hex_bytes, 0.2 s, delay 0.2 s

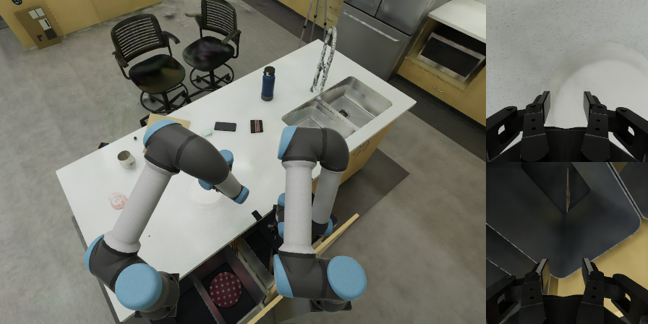R 187 1346 422, -1 96 -26, 100 0 -5, 40. L -117 1265 657, -12 99 -4, -94 -13 -31, 40. Camera 1338, 0 84 55, 100 0 0

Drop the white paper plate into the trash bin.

8008008008008008008645FA9267AC8667EC7E2880
